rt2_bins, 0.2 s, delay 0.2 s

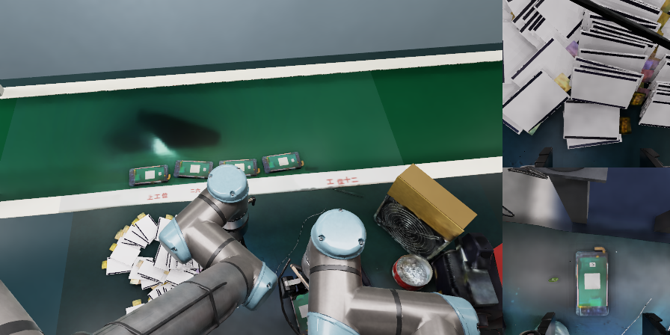R 266 -171 158, 0 0 -100, -12 99 0, 79. L 426 -16 53, 0 0 -100, 96 28 0, 79. Camera 63 -22 1000, 52 -5 -85, -10 -99 0

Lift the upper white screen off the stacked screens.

0 128 128 128 128 128 128 26 128 128 128 128 128 128 26
